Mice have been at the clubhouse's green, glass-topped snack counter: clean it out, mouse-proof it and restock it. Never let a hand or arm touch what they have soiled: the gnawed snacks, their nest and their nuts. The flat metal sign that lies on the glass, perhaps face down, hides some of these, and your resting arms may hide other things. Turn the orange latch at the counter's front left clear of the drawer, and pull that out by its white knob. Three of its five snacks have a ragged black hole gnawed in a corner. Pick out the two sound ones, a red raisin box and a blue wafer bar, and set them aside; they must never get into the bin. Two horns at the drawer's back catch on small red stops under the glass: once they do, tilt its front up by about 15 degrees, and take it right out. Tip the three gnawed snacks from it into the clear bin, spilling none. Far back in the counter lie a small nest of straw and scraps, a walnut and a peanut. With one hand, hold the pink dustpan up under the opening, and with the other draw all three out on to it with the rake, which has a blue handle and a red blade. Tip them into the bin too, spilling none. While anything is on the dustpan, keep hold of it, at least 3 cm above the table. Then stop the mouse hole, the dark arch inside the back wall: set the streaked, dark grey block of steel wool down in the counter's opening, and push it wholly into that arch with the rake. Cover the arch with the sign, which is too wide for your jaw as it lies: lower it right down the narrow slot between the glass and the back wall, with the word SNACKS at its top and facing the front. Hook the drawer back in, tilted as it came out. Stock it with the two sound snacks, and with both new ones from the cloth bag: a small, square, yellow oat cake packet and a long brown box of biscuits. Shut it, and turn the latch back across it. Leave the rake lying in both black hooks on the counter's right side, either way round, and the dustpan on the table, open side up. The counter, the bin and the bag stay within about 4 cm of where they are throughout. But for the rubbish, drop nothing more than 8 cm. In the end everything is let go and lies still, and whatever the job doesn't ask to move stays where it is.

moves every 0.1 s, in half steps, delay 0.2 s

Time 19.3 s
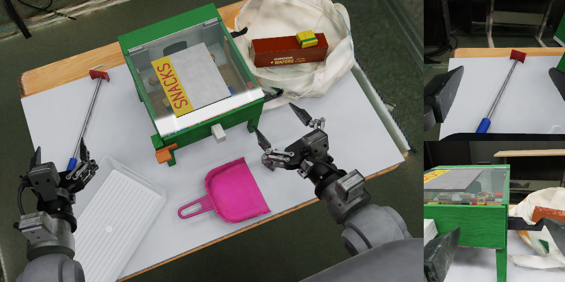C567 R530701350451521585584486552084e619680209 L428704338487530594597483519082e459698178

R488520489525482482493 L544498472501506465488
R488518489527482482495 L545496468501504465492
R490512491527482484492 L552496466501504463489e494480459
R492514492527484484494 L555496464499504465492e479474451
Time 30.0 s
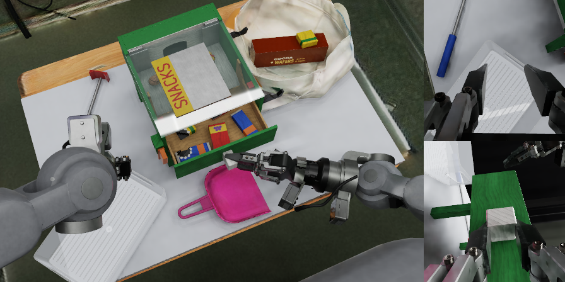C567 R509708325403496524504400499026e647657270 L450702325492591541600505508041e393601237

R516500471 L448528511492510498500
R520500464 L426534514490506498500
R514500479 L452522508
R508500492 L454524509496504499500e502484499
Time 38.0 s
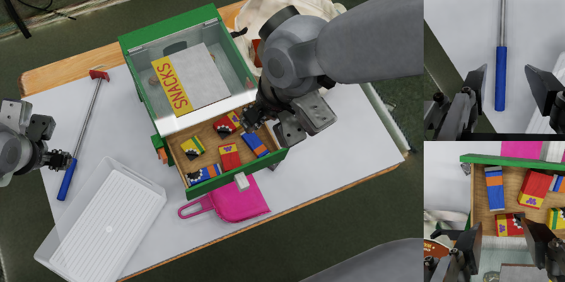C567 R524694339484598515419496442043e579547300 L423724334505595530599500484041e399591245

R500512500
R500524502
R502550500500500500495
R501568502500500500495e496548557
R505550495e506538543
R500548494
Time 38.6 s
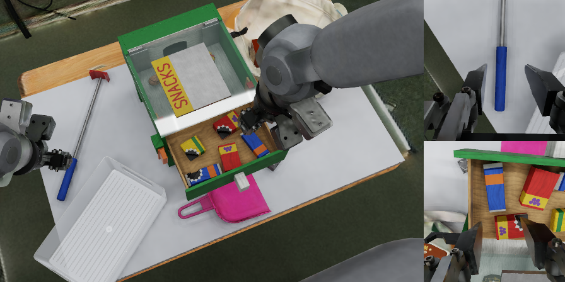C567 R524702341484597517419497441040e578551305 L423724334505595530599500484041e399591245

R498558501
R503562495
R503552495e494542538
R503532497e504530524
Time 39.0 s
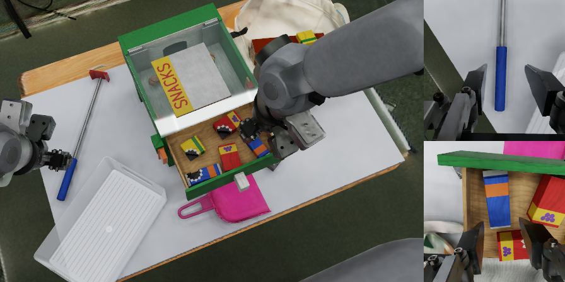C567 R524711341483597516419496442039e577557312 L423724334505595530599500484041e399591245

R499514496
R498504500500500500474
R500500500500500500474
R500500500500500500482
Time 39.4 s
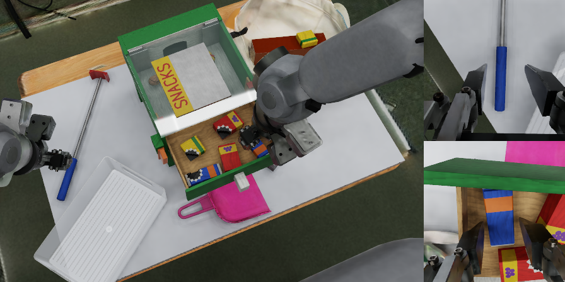C567 R524717340484597516419496442032e576562316 L423724334505595530599500484041e399591245

R500500500500500500489
R500500500500500500489
R500500500500500500489
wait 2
R500484500
R498468500
R497434503
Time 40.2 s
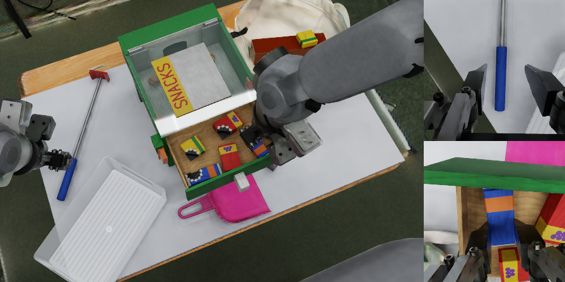C567 R524716340484598515419496442025e577561314 L423724334505595530599500484041e399591245

R497410503
R500396508504502501490e554450442
R509396506e559456439
R531428500501506502490
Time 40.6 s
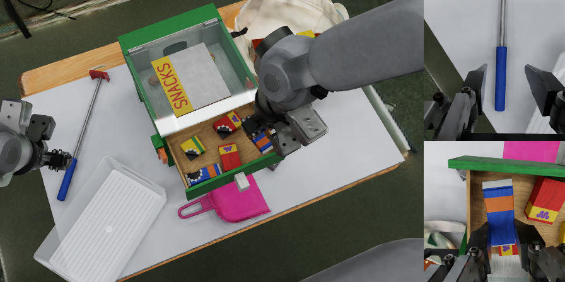C567 R525703340485598515418496442025e582555308 L423724334505595530599500484041e399591245

R556460500500508502490
R555484494498508500490
R551504493500506500490
R561522489500506500490
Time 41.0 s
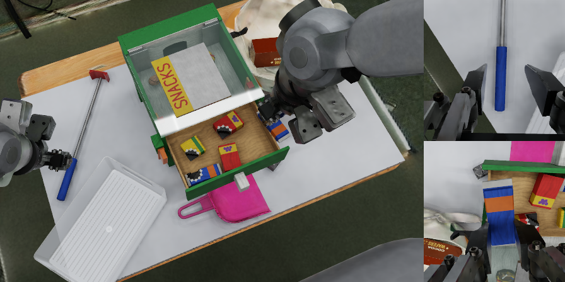C567 R533690340485598516416496446025e595549299 L423724334505595530599500484041e399591245

R569532483496508499490
R561540481496506499490
R554548483498506501490
R555554479498506501490
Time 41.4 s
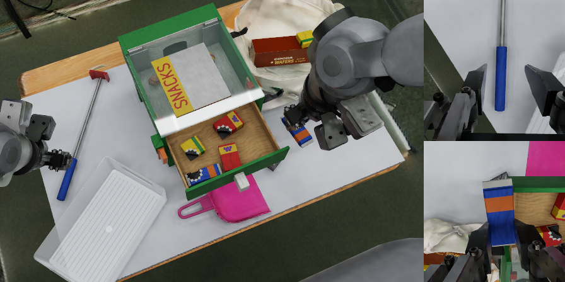C567 R544695339486598517414497448025e602551297 L423724334505595530599500484041e399591245

R536534482
R526540480
R525554484498504500490
R534568472494506499490
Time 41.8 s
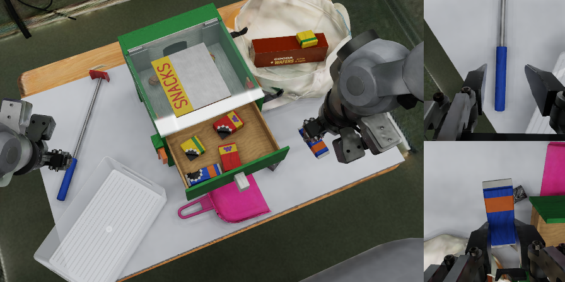C567 R552704337486597518413496450025e608556300 L423724334505595530599500484041e399591245

R525572473
R515576473496504499490
R509574471496504499490
R504546483
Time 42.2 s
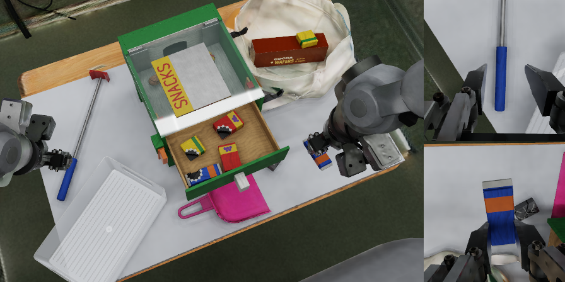C567 R557717333487598517412496454025e608563307 L423724334505595530599500484041e399591245

R498538485
R492540492500502500490
R493540486
R493534488
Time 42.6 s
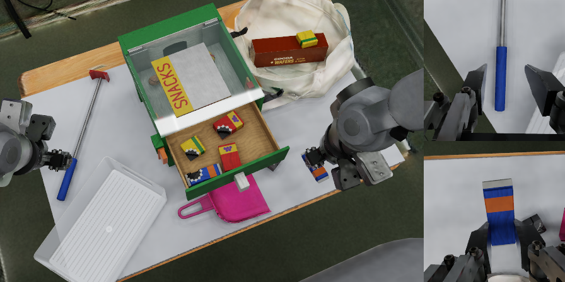C567 R556727330487598516411496455025e605570314 L423724334505595530599500484041e399591245

R494526492498502500490
R496522493e498524516
R497512497
R495510497
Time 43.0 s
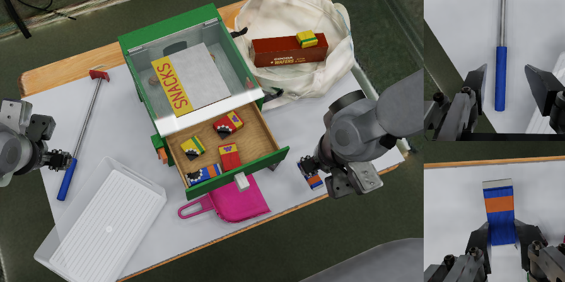C567 R555732329488598516410496456025e603575318 L423724334505595530599500484041e399591245

R494512499
R495514497
R495514495
R497512497
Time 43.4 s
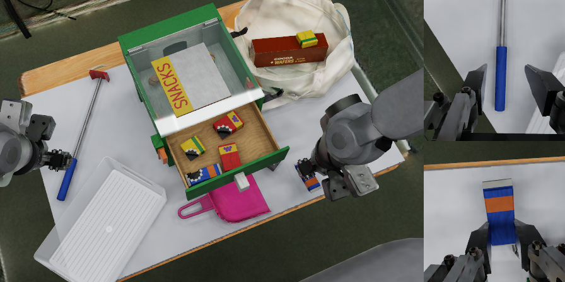C567 R554734328487598516410495457025e603577320 L423724334505595530599500484041e399591245

R499506498
hold
hold
hold
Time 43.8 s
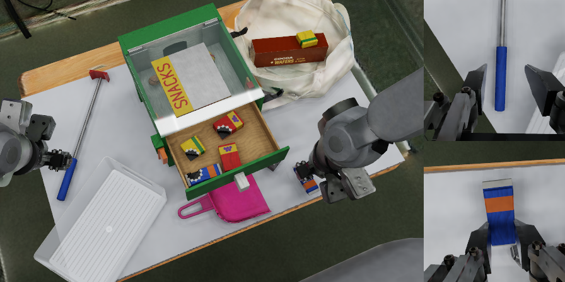C567 R554736328487598515410495457025e602579321 L423724334505595530599500484041e399591245

R500508500
R500514500
R500526500
R498534500
R499526498
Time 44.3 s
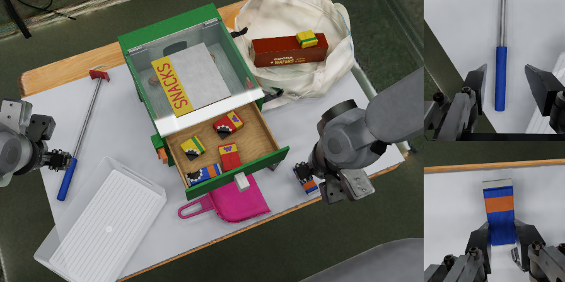C567 R554738328487598516410495456025e601581322 L423724334505595530599500484041e399591245

R500514498
R498506500500500500517
R498502500500500500517
R498500500500500500514
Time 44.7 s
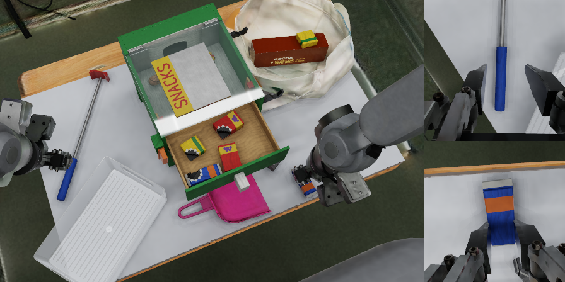C567 R554742328488598516410496456027e599584325 L423724334505595530599500484041e399591245

R500500500500500500505
hold
hold
hold
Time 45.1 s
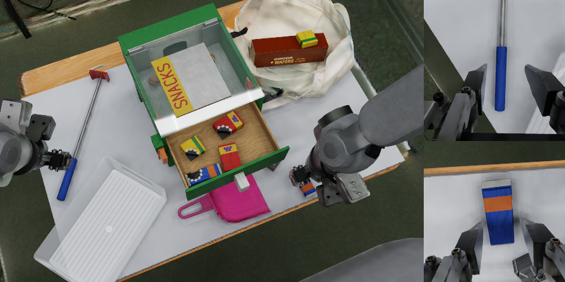C567 R554742328488598516410495456041e599583324 L423724334505595530599500484041e399591245

R500498500
R500496500
R500470498
R501446496
R494420490
R490404483502504500500
R477396478
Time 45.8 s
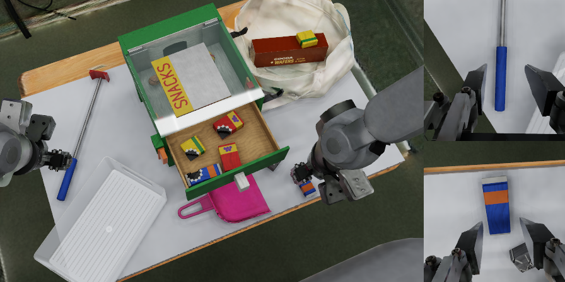C567 R554733327488598515410496457041e602576319 L423724334505595530599500484041e399591245

R467394477502504500500
R452396486503504503500e520446445
R439400495505502503500e512454452
R428408506503504503506
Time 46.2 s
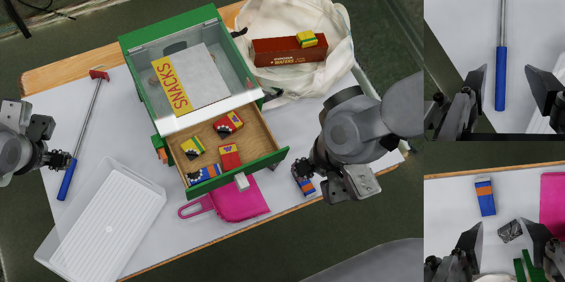C567 R548713322489598516408496461041e605564309 L423724334505595530599500484041e399591245

R419414516504502501506
R422434530506502501506
R428454531506502501500
R437464527502504500500
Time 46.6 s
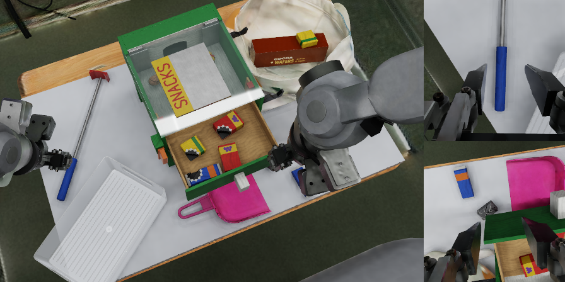C567 R534696323489598517407496465047e601556303 L423724334505595530599500484041e399591245

R435476529502504500500
R436486531
R446494525502504500500
R460496521
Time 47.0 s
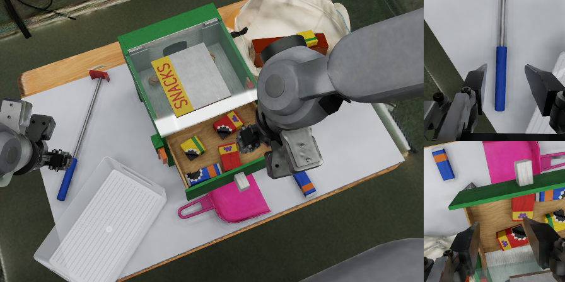C567 R521691329489598519405496468048e592553305 L423724334505595530599500484041e399591245

R471504517500502498500
R476510512500504498500
R481512510e481514518
R485510509e488512515
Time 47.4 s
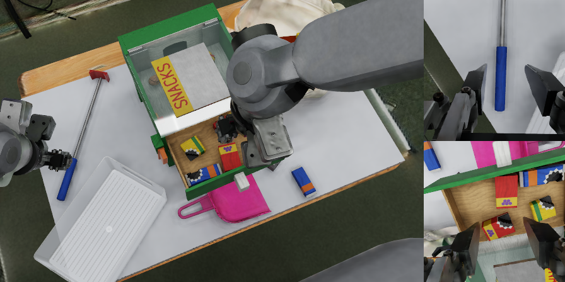C567 R515691332490598520405496470048e585554307 L423724334505595530599500484041e399591245

R486510507500502502500
R486508507
R486508505500502500500
R491508504
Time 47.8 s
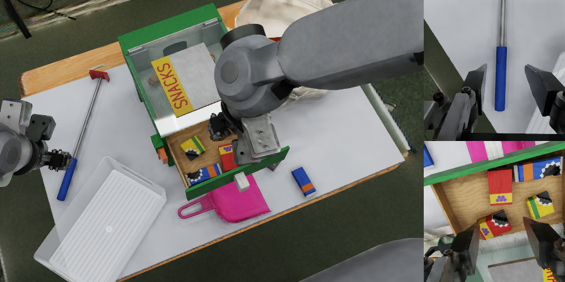C567 R513693334491597520404497471048e581555309 L423724334505595530599500484041e399591245

R493510502
R498506501
hold
hold
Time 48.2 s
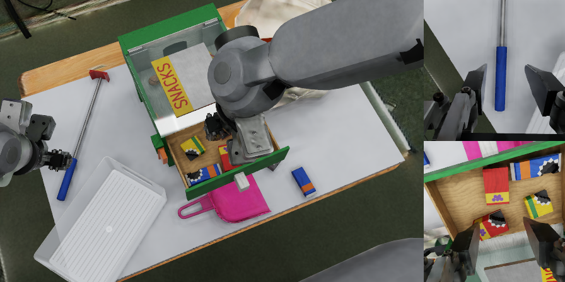C567 R511695334491597520404497472048e579556311 L423724334505595530599500484041e399591245

hold
R498512501500502500500
R500526502500504500500
R502552500500506500500
R504570501
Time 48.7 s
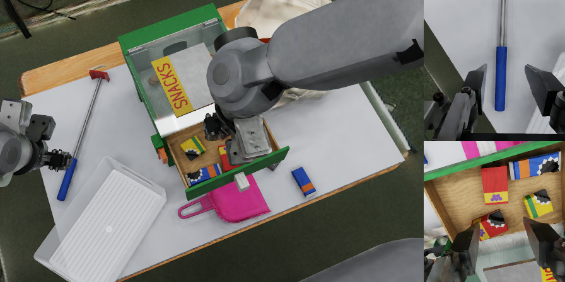C567 R510697335491597521404496474048e578558312 L423724334505595530599500484041e399591245

R507548498
R505546495e494536530
R500558500500502500500e491548535
R504558493
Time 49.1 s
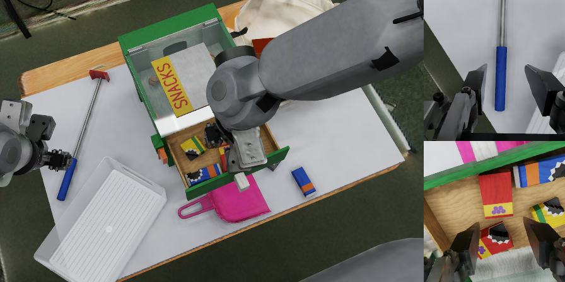C567 R511707336491597522403497475048e574564317 L423724334505595530599500484041e399591245

R501544496
R502522500500500500475
R502510499500500500475
R502502499500500500482e509510506
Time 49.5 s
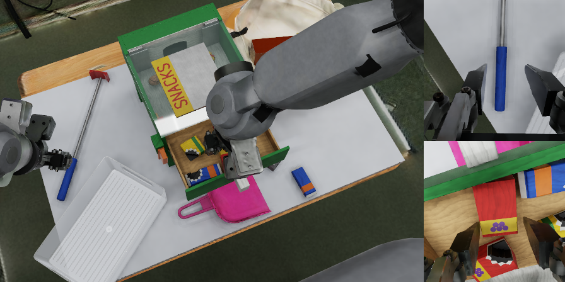C567 R511716335491597521403496476042e572570322 L423724334505595530599500484041e399591245

R502502499498500500488e509508506
R502502499498502500488
R502500499500502500488
R502478499
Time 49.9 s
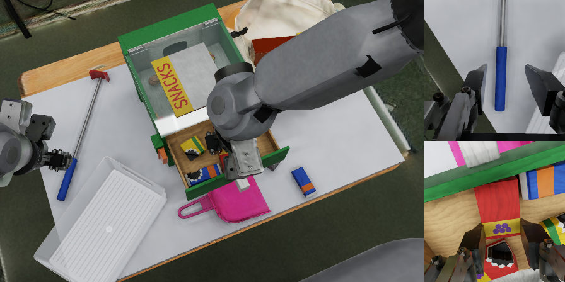C567 R511716335491597521403496476036e573570322 L423724334505595530599500484041e399591245

R502458499
R497424503
R497402505
R498394500501498502490e558456459
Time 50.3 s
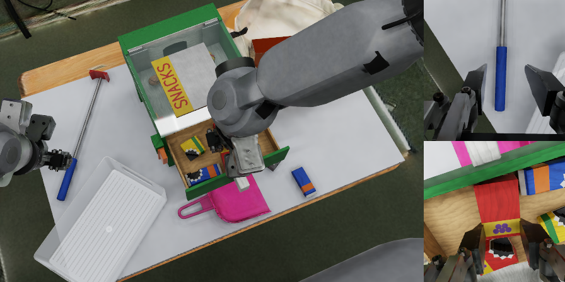C567 R512711335492598521403497477036e575567320 L423724334505595530599500484041e399591245

R503398488502496500490e560460458
R521436466500492502490
R536468456500490502490
R543488455498494500490
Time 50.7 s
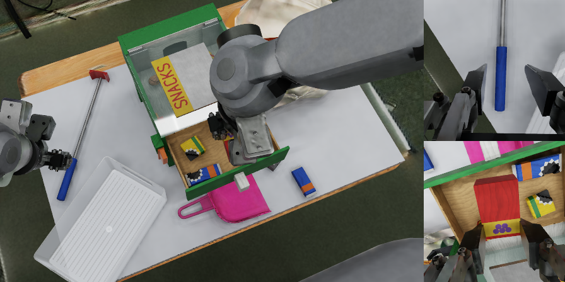C567 R513691332491597521404497474036e587559312 L423724334505595530599500484041e399591245

R543506461498496500490
R551524462500494500490
R557534455
R535522468
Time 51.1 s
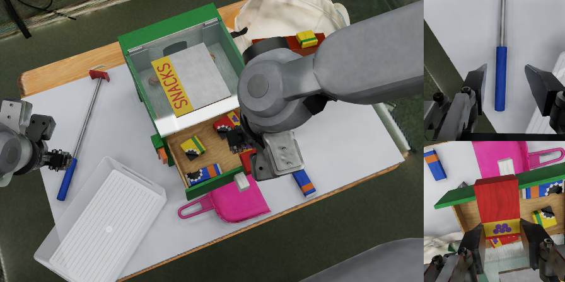C567 R520691325490597520405496470036e594558308 L423724334505595530599500484041e399591245

R531528477496498499490
R538542479498496500490
R552556468497496497490
R534536474
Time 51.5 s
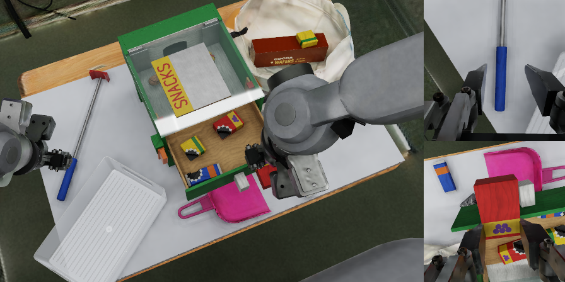C567 R529698320489597520406496467036e600560309 L423724334505595530599500484041e399591245

R529540483
R529554491500498502490
R542568482496496499490
R529542483
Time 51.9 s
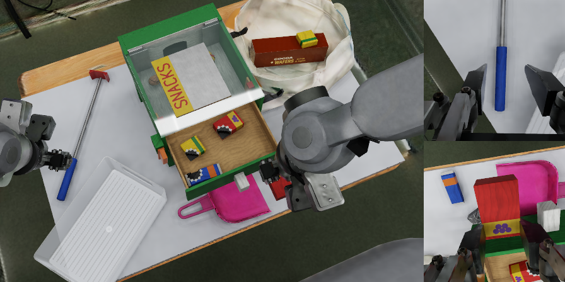C567 R535707317489597520407496464036e601564312 L423724334505595530599500484041e399591245

R520544493
R515560504498498500490
R526574503
R518548501
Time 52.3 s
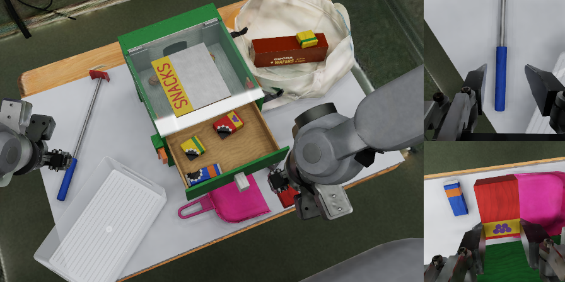C567 R539717317488598518408496462036e600570316 L423724334505595530599500484041e399591245

R512538503499498498490
R503540511e493532521
R507542512e493534521
R504534509
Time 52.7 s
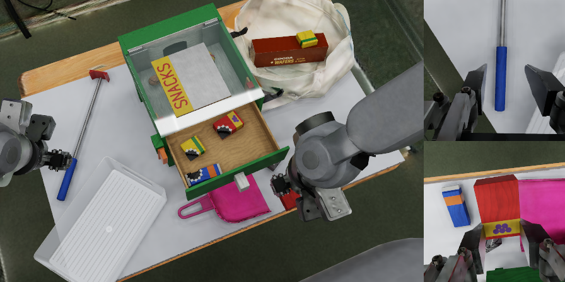C567 R541725318489598518408497461036e597575321 L423724334505595530599500484041e399591245

R502526509
R503522505498498500490
R501514502
R503512503
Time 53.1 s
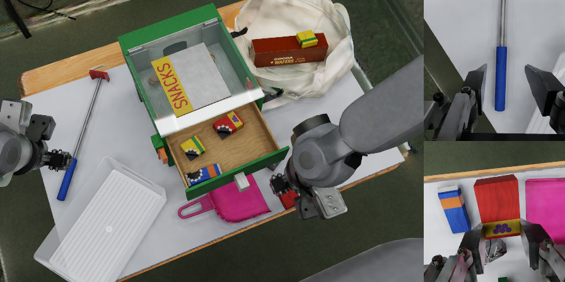C567 R541732320489598517408496460036e595581324 L423724334505595530599500484041e399591245

R501512504
R501514504
R500514506
R501512504
